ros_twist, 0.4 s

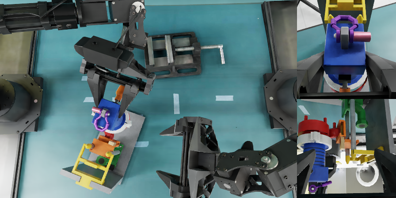R -158 -22 227, 9 64 -76, -99 13 -1, 74. L -61 96 233, -80 31 -52, 36 93 0, 46. Camera -142 2 673, 23 2 -97, -1 -100 -2

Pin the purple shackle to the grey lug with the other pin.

right_twist: {linear: {x: 0.000, y: 0.000, z: 0.000}, angular: {x: 0.00, y: 0.00, z: 0.00}}
right_gripper: {position: 0.074}
left_twist: {linear: {x: 0.001, y: 0.002, z: -0.046}, angular: {x: 0.00, y: 0.00, z: 0.00}}
left_gripper: {position: 0.033}
